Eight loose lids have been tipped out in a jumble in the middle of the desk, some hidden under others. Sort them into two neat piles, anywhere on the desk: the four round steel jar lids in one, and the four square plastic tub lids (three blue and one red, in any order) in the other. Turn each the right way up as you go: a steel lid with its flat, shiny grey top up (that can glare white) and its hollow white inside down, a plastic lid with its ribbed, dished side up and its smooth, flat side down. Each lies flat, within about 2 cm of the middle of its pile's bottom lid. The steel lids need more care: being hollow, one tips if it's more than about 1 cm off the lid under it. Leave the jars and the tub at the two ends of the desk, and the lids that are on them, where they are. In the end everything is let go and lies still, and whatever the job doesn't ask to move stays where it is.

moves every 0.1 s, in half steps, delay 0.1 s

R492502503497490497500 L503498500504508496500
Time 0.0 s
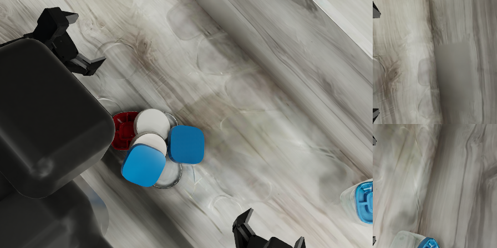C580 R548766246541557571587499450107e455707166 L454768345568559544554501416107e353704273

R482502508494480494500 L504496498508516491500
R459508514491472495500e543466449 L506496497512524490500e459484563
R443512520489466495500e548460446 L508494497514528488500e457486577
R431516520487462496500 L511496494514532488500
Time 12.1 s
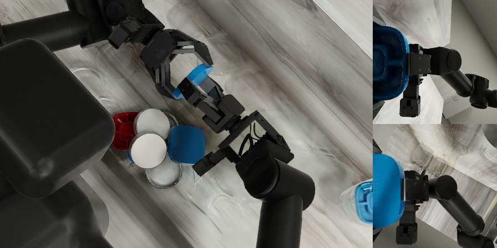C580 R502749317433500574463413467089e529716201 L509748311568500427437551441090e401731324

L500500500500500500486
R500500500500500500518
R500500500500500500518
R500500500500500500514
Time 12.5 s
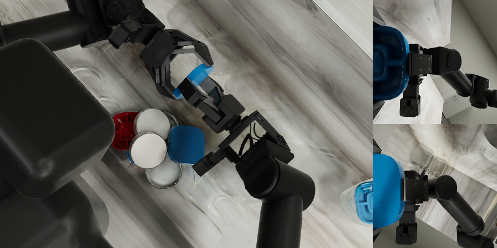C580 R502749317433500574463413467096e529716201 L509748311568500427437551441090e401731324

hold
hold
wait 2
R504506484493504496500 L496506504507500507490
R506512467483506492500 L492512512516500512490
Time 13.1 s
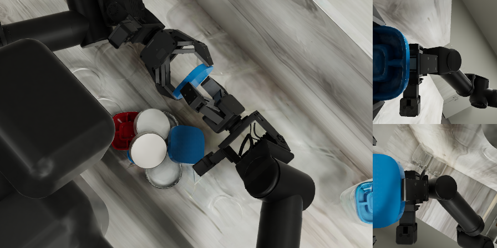C580 R502749317433501574463413468106e529716200 L509749311568501427437551442090e400730325

R497524448471508489500 L486520520522500518490
R487530438467510488500 L485528522525500523490
R486520456480506492500 L489518514517500514490
R482524458480506492500 L490518513516500512490
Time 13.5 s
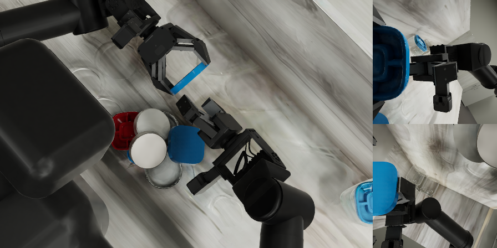C580 R501755307439521576454412488106e529711189 L507753315567522429430550450090e395728329

R477532448471510489500 L489532514522500521490
R483522459479506493500 L492518512516500515490
R481522462479506493500 L493516510517500514490
R475532454471510489500 L490530513523500519490
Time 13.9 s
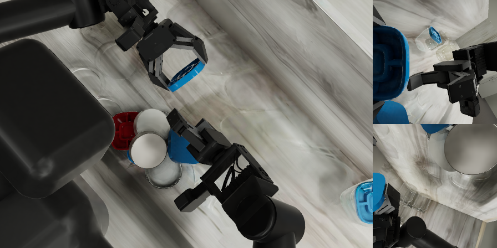C580 R498760300445537575449414504106e528708183 L506758317564537432424548455089e392727331

R478522462481504493500 L492518509514502514490
R476524464480506492500 L492520509516502515490
R473536455470510488500 L493530516525500521490
R472522465480504495500 L496516510516500512490
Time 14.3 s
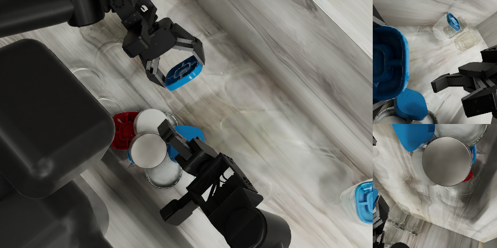C580 R494766293453554570443421523106e527706178 L503764320557555439418543462089e391726333

R474524467480506495500 L496516507516500512490
R471538458470510488500 L492530514522500521490
R469526468480504495500 L496516507514502514490
R467526474482506496500 L497516509516502512490
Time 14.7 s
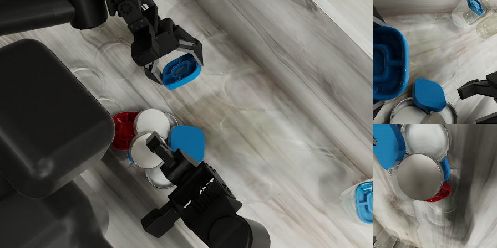C580 R489772285461568562440430539106e524706175 L502769322550568447413537467089e392725334

R468544467471510489500 L495530514525500521490
R465528475482506496500 L499516507516500512490
R476516494484506496500 L500516506516502512490
R486522498474508489500 L495530514523502522490
